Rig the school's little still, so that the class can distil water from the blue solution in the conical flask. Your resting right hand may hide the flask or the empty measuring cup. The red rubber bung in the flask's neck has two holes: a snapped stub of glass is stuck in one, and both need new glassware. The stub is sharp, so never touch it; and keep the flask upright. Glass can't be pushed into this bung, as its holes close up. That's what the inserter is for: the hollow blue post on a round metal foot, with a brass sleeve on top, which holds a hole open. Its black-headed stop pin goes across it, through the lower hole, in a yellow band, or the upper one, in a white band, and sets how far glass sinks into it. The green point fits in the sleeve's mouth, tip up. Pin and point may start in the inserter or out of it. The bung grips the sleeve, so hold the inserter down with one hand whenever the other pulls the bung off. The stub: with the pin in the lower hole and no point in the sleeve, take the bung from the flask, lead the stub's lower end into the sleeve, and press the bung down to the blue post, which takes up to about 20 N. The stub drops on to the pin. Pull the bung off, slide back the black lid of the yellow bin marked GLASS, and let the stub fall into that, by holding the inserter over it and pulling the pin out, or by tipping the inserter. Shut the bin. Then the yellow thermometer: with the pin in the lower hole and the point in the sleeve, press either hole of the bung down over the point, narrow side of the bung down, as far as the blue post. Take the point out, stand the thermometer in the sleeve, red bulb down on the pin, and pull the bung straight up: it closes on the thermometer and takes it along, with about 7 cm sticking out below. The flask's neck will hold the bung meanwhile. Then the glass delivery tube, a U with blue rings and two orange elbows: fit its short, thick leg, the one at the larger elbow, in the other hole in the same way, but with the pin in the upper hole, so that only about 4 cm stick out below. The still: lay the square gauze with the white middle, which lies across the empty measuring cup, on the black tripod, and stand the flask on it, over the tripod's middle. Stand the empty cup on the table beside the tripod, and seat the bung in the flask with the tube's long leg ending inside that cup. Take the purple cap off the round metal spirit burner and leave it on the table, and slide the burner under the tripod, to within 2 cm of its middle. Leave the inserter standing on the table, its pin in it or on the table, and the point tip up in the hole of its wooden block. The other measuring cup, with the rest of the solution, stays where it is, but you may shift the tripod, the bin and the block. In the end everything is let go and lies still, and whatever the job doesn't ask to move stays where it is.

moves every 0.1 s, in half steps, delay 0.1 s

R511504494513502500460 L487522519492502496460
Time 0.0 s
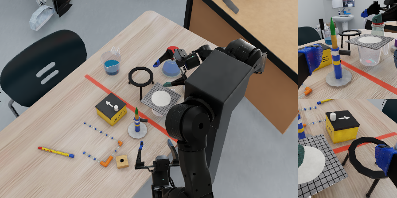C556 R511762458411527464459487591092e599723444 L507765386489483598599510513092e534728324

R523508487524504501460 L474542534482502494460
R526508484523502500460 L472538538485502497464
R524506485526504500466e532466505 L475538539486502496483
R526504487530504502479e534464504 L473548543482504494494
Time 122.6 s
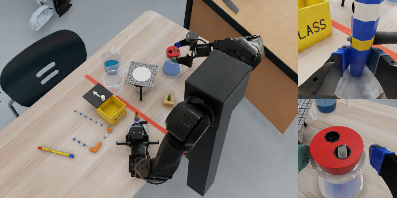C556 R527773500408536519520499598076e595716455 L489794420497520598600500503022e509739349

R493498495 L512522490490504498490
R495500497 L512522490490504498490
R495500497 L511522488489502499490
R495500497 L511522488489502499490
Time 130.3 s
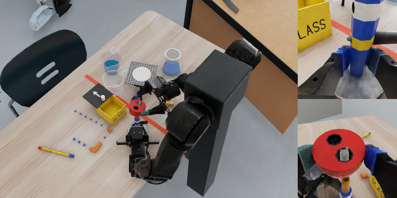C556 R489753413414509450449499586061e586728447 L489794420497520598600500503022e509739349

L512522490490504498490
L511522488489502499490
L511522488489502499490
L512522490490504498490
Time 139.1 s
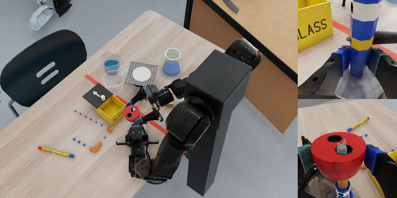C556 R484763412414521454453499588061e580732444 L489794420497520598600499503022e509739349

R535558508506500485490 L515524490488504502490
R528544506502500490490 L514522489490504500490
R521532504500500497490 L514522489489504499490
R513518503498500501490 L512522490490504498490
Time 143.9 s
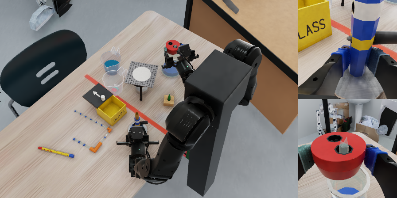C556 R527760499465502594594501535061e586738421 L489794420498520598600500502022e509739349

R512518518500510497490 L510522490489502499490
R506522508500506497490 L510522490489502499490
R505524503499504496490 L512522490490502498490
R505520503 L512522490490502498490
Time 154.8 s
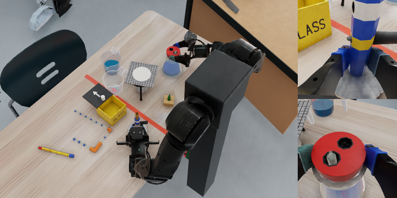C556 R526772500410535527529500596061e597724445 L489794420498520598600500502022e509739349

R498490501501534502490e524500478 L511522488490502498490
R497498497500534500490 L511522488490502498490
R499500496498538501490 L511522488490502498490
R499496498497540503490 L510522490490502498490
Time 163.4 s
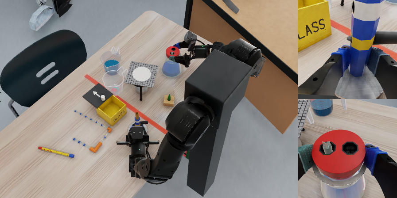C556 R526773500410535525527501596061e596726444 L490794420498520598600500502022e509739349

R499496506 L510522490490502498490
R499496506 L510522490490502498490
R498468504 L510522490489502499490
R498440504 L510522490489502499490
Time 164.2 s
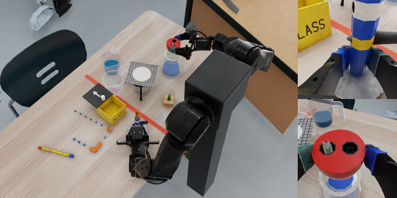C556 R525760498409535525526500597061e604719444 L490794420498520598600500502022e509739349

R476488435501494504490 L510522490490502500490
R469480440502492509490 L510522490490502500490
R466480440503488510490 L511522488490502498490
R464480437502486512490 L510522490490502498490
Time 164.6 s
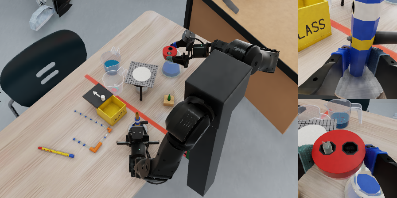C556 R519758485407533519520500598061e607719441 L490794420498520598600500502022e509739349

R464484434500486510490 L510522490490502498490
R465486431500486510490 L510522490489502499490
R464484434500486510490 L510522490489502499490
R464484434499486511490 L511522488489502499490
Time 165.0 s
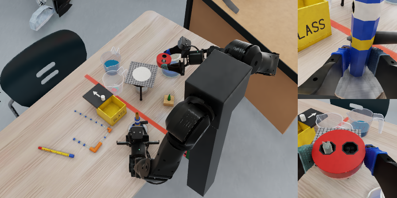C556 R513756471405528509510501600061e607720439 L490794420498520598600500502022e509739349

R464482434499486511490 L511522488490502498490
R464482434499486511490 L510522490490502498490
R464482434500486510490 L510522490490502498490
R464482434500486510490 L510522490489502499490
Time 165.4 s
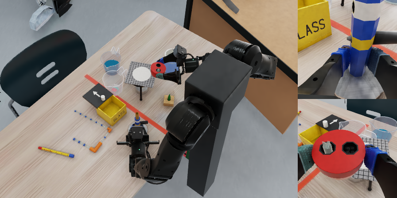C556 R507755458403524499500502600061e605723436 L490794420498520598600500503022e509739349

R463478435502488512490 L510522490489502499490
R463480435502488512490 L510522490490504498490
R461480433499486511490 L511522488490502498490
R463480435499486511490 L510522490490502500490
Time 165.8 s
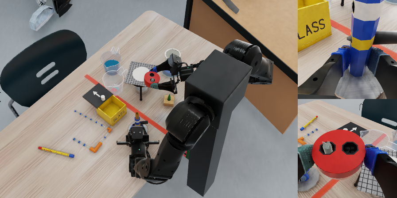C556 R500753444402520490490502599061e603727434 L490794420498520598600500502022e509739349

R464480437500486513490 L510522490489502499490
R463480435500486510490 L510522490489502499490
R463480435499486511490 L510522490490502498490
R466480440499488511490 L511522488490502498490
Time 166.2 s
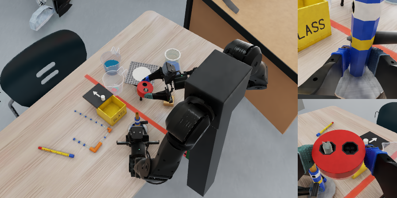C556 R494751431403515480480501598061e598731432 L490794420498520598600500502022e509739349

R471484449500490510490 L511522488489502499490
R474488459501492507490 L510522490489502499490
R479490468501494507490 L511522488490502498490
R484490474499496506490 L511522488490502498490
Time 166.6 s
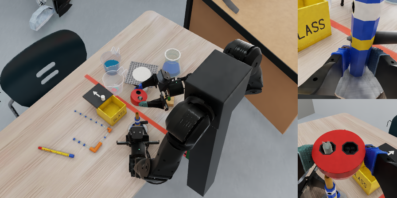C556 R489750421404511473473500596061e594734429 L490794420498520598600500502022e509739349

R490500488499502506490 L510522490490502498490
R495508497501506504490 L510522490490502498490
R499512498500506503490 L510522490489502499490
R499510496498506504490 L508522488489502499490
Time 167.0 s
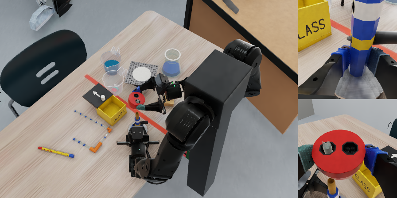C556 R488751420404510476475499597061e593735428 L490794420498520598600500502022e509739349

R499510496497506503490 L510522490490502498490
R499512496 L511522488490502498490
R500508497500504503490 L508522488489502499490
L510522490489502499490
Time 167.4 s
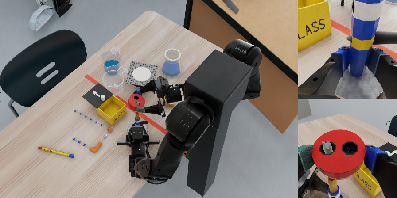C556 R488754420403510479478499598061e593735426 L490794420498520598600500502022e509739349

L510522490490502498490
R499494498 L511522488490502498490
R499494498 L510522490489502499490
L510522490489502499490
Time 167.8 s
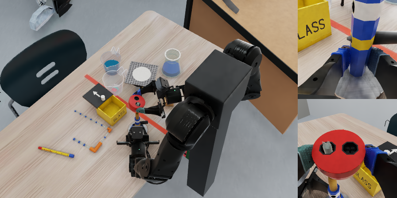C556 R488754419403509479479499598061e593735426 L490794420498520598600500502022e509739349

L511522488490502498490
L511522488490502498490
L510520490490502498490
R503508500500504500490 L510522490490502498490
R508516501500508500490 L510522490492502499490
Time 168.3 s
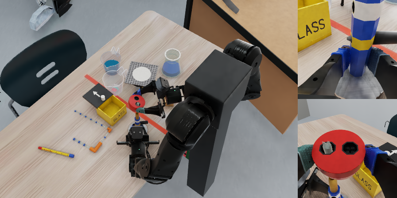C556 R488753420402508480480499598061e593735425 L490794420498520598600500502022e509739349

R507522499499508498490 L510522490490502500490
R504520499499506498490 L510522490489502499490
R502512499 L510522490489502499490
R502510499500504500490 L511522488489502499490
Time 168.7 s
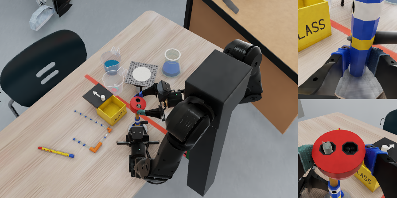C556 R489757419402509484484500599061e593735423 L490794420498520598600500502022e509739349

R503510500 L511522488489502499490
R507510499500504500490 L511522488490502498490
R509510505 L510522490490502498490
R511512507 L508522488490502498490
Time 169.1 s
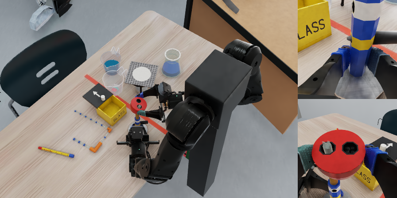C556 R490758419401507487487500599061e594735422 L490794420498520598600500503022e509739349

R511510507 L508522488489502499490
R511508504 L510522490489502499490
R501504502501500486490 L510520490489502499490
R494504502503500475490 L511522488490502498490
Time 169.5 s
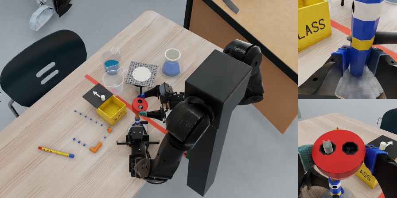C556 R490759420401511488487500599061e594735422 L490794420498520598600500502022e509739349

R491498502504498476490 L510522487490502498490
R488498502504498479490 L510520490492502499490
R486502499504498479490 L510520490490502498490
R485500497504500479490 L510522490490502498490
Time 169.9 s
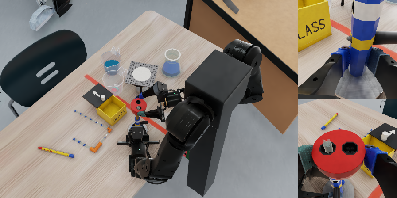C556 R489761419405528488487500599061e593736423 L490794420498520598600500502022e509739349

R489494499503500487490 L508522488490502498490
R493490501 L510522490490502498490
R496494501 L510522490490502500490
R496494501 L508520488490502500490
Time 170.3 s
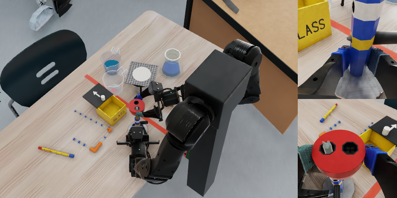C556 R488761419407534488487500599061e591736422 L490794420498520598600500503022e509739349

R497494503 L510520490490502498490
R497494503 L510522490490504498490
R497494503 L511522488490502498490
R497494503 L508522488490502500490
R497494503 L510520490489502499490
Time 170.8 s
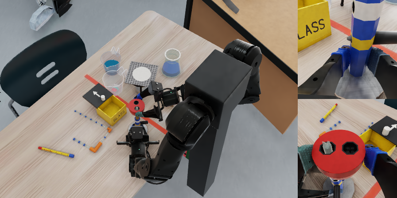C556 R488761419407534488487500599061e591736422 L490794420498520598600500502022e509739349

L510522490489502499490
L508522488490502498490
L508522488492502499490
L508522488490502500490
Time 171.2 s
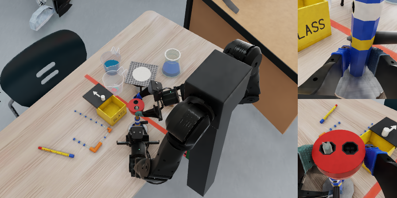C556 R487760419407534488487500599061e591736423 L490794420498520598600500502022e509739349

L510522490489502499490
L510520490489502499490
R500506500 L508522488489502499490
R500510500 L511522488490502498490
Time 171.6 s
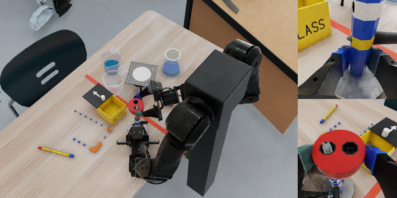C556 R487760419407534488487500599061e591736423 L490794420498520598600500502022e509739349

R503516500 L511522488490502498490
R502518499 L510522490490502498490
R504520499499500496490 L508522488490502498490
R507522499 L508522488490502500490
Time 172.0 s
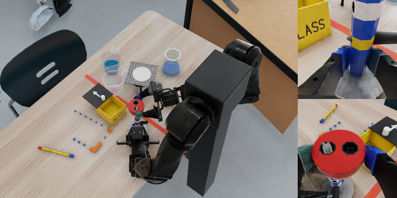C556 R488762419407534488487500599061e591736423 L490794420498520598600500502022e509739349

R507524499501500494490 L508522488490502500490
R510526500501500492490 L510522490490502498490
R512526498501500492490 L510522490490502498490
R513532497502500490490 L510522490489502499490
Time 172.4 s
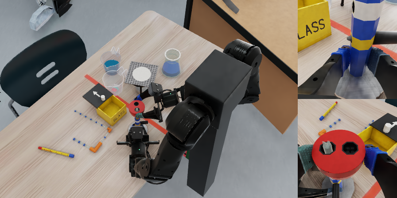C556 R488763419407534488487501599061e591736423 L490794420498520598600500502022e509739349

R514538499501500489490 L508522488489502499490
R517544499501500486490 L510522490489502499490
R520550499502500483490 L510522490490502498490
R523554500502500480490 L508520488490502498490
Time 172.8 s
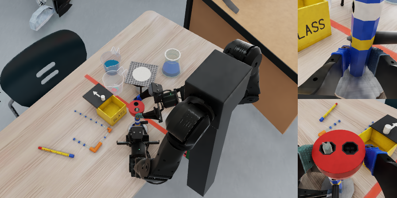C556 R487763419406533488487500599061e591736423 L490794420498520598600500502022e509739349

R527560501502500477490 L510522490489502499490
R531566500503500475490 L508522488490502500490
R533572499503500472490 L511522488490502498490
R536578499503500469490 L510520490490502498490
R538584500503500469490 L510522490489502499490
R541590500504500466490 L508522488489502499490
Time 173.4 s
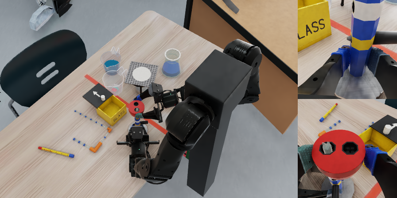C556 R487764419406532487487500599061e591736423 L490794420498520598600500502022e509739349

R541590500504500466490 L511522488490502498490
R530570499502500477490 L508520488490502498490
R522558498501500486490 L506522488490500498490
R517558499501498489490 L506522488492500499490
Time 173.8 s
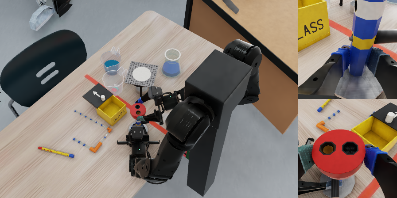C556 R489770420408537488488500599061e590737423 L490794420498520598600500502022e509739349

R514554499501498492490 L507520487492502499490
R516546500502500490490 L507520487489502499490
R520546499503500485490 L507520487490502500490
R520546499502500483490 L508520488492502499490
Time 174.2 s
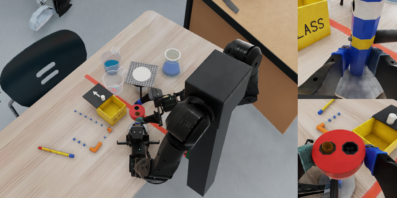C556 R488771419407533487487500599061e590737423 L490794420498521598600500502022e509739349

R523546500502500483490 L507520487492502499490
R523546500502500483490 L508520488492502499490
R523546500502500483490 L508520488492502499490
R523546500503500482490 L508520488492502499490
